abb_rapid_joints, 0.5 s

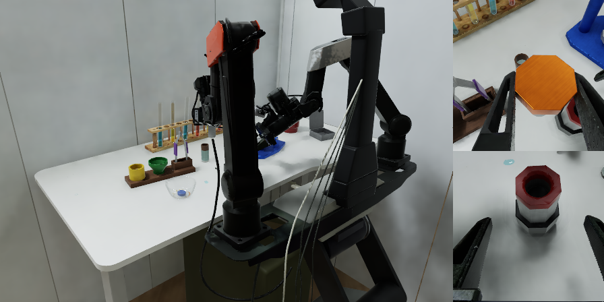R joints 53 126 -44 -51 10 -12, 269 79 87, 33 78 -54, 92 -39 0, 77. L joints -17 93 -12 -64 -15 7, 317 181 189, 78 -52 -35, -56 -83 0, 42. Camera -496 756 501, 73 -57 -39, -61 -79 0
T_ROB_R: MoveAbsJ [52.8,126.0,-44.0,-50.6,9.8,-11.6], vmax, fine, tool0;
T_ROB_R: g_MoveTo 76.6;
T_ROB_L: MoveAbsJ [-17.3,92.6,-11.8,-64.4,-15.0,6.8], vmax, fine, tool0;
T_ROB_L: g_MoveTo 42.2;

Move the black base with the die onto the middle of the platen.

T_ROB_R: MoveAbsJ [53.3,135.1,-49.2,-54.5,9.4,-11.4], vmax, fine, tool0;
T_ROB_R: g_MoveTo 77.8;
T_ROB_L: MoveAbsJ [-17.3,92.7,-11.8,-64.4,-15.0,6.9], vmax, fine, tool0;
T_ROB_L: g_MoveTo 29.9;
